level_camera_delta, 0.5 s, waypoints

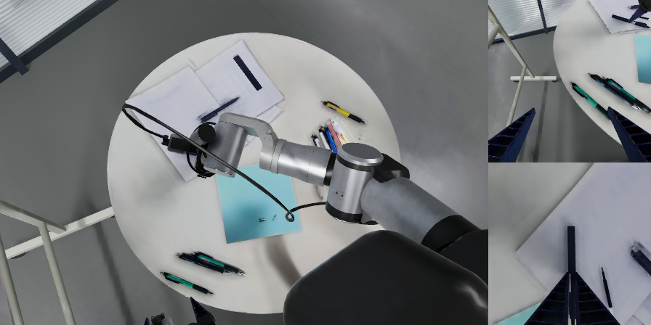R -108 1080 361, -33 92 22, 20 -16 97, 9. L -164 1007 -28, -34 61 72, 91 1 42, 103. Camera 1108, 0 95 30, 100 0 0

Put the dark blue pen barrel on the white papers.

R499498502501499500511
